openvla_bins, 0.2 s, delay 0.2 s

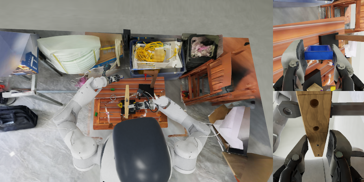R -53 119 1112, -99 12 -4, 0 30 95, 31. L -133 -116 1256, 64 -27 72, 71 -15 -69, 42. Camera 1325, 0 -30 -95

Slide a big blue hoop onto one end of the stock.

128 128 128 128 128 128 27 140 132 113 128 153 118 47
